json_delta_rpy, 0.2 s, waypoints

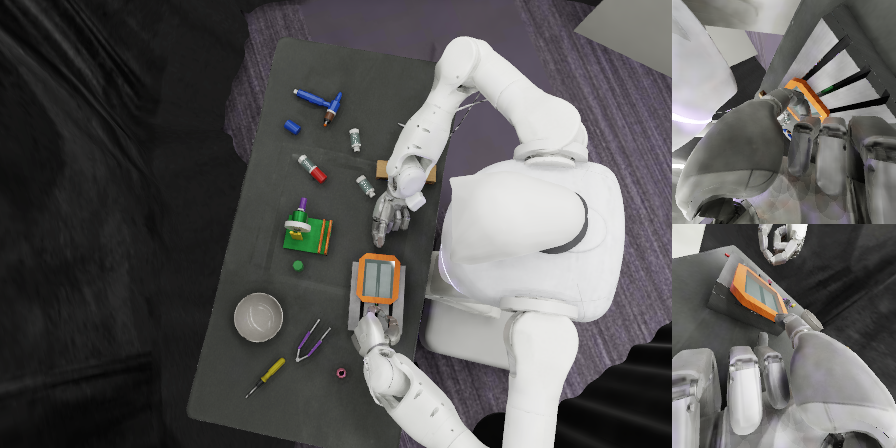R 301 2 56, -5 100 0, 0 0 100, 26, tips -50 -72 198, -49 -107 196, -28 -72 101, -7 -73 95, 13 -82 86. L 265 198 105, -36 -41 -84, 93 -27 -26, 0, tips -40 86 187, -42 91 186, -26 75 101, -7 77 96, 12 80 85. Camera 393 244 1402, 3 -20 -98, -99 -14 0

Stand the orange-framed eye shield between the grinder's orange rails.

{"right": {"position": {"x": 0.1, "y": 2.7, "z": 0.4}, "grip": 0.28}, "left": {"position": {"x": 0.0, "y": -0.3, "z": -0.1}, "thumb": {"thumb_x": -0.1, "thumb_y": -0.3, "thumb_z": 0.2}, "index": {"index_x": 0.0, "index_y": -0.1, "index_z": -0.1}}}
